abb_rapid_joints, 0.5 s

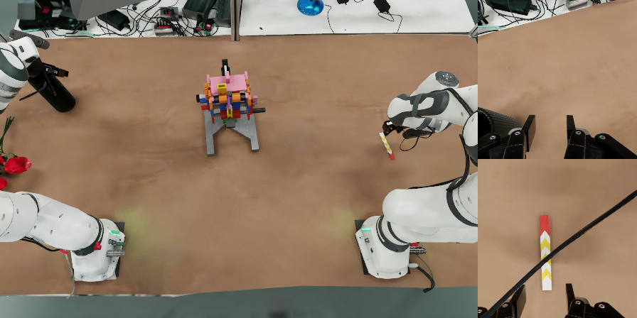R joints -17 -1 3 -155 1 155 153, 400 -621 84, 0 0 -100, -22 98 0, 50. L joints -22 -9 37 -136 -28 149 60, 564 656 272, 48 -22 -85, -36 -93 4, 35. Camera -177 3 1172, 39 0 -92, -1 -100 0
T_ROB_R: MoveAbsJ [-16.5,-1.2,2.6,-154.9,0.9,154.8,153.3], vmax, fine, tool0;
T_ROB_R: g_MoveTo 49.9;
T_ROB_L: MoveAbsJ [-21.6,-8.6,37.2,-136.0,-28.3,149.0,59.8], vmax, fine, tool0;
T_ROB_L: g_MoveTo 35.4;

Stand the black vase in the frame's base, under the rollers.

T_ROB_R: g_MoveTo 49.6;
T_ROB_L: MoveAbsJ [-18.3,-5.5,40.7,-132.3,-27.0,148.7,57.8], vmax, fine, tool0;
T_ROB_L: g_MoveTo 35.6;
